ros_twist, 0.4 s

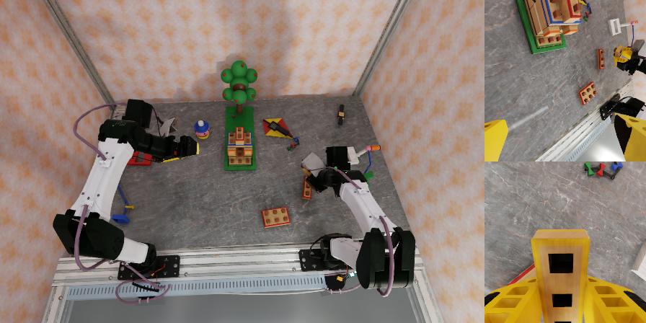R 274 -287 91, 52 12 -85, 60 -76 26, 31. L 284 156 260, 19 -65 -74, -24 -76 60, 92. Camera -175 4 956, 52 -3 -85, -5 -100 0

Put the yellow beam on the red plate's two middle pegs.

right_twist: {linear: {x: 0.056, y: 0.089, z: 0.044}, angular: {x: 0.29, y: -0.34, z: 0.08}}
right_gripper: {position: 0.000}
left_twist: {linear: {x: -0.014, y: -0.073, z: 0.036}, angular: {x: -0.35, y: 0.22, z: -0.15}}
left_gripper: {position: 0.093}
